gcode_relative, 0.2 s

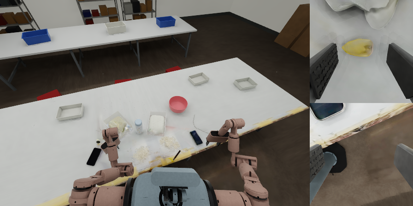R 424 -424 134, -1 0 -100, -2 -100 0, 82. L 383 422 28, 1 -1 -100, 75 -66 1, 58. Camera -49 70 1206, 65 1 -76, 3 -100 2

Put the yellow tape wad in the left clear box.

T2 G91 G1 X-1.0 Y-2.6 Z-7.4 A0.0 B0.0 C0.0 S57.8
